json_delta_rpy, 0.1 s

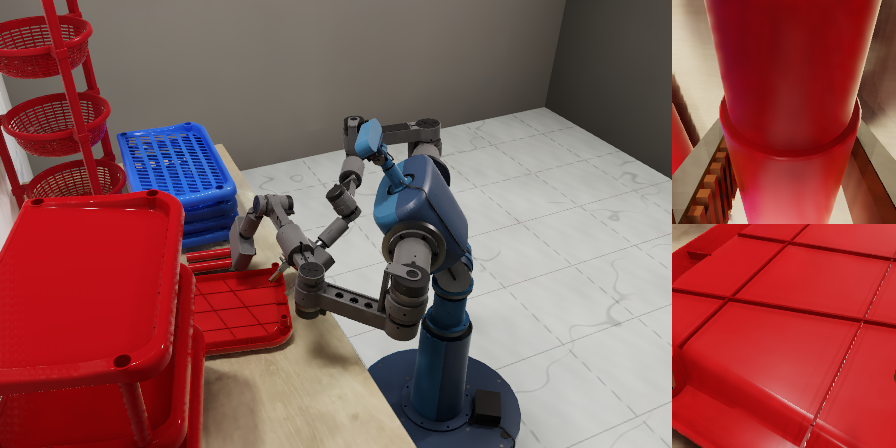R 480 201 91, 57 69 -44, 77 -64 0, 68. L 677 51 29, 42 -19 -89, -34 87 -34, 28. Base. Camera 84 1515 1232, 15 -81 -56, -98 -18 0

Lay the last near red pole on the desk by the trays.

{"right": {"grip": 1.00}, "left": {"grip": 0.64}}
